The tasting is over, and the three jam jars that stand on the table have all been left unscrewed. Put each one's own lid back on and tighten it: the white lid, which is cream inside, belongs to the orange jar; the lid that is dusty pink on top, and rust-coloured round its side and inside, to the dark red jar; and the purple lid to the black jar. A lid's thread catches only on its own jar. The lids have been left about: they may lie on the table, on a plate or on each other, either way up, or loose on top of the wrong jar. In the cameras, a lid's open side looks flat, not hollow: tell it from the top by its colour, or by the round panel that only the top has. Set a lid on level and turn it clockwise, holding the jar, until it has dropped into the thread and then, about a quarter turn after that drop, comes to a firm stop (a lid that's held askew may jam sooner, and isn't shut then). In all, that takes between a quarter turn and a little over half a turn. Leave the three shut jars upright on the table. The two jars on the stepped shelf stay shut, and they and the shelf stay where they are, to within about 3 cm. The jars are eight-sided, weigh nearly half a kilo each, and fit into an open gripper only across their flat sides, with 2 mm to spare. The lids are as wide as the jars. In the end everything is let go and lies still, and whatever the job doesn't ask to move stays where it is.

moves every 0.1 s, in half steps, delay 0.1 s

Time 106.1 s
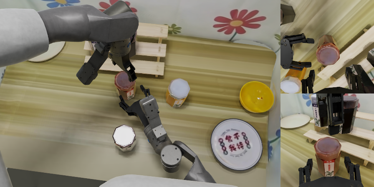C570 R494695323456524587589500545071e584664214 L488680333501600500434500575071e431576291

hold
hold
hold
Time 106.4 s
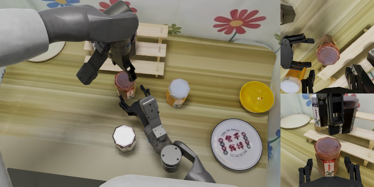C570 R494695323456524587589500545071e584664214 L488680333501600500434500575071e431576291

done
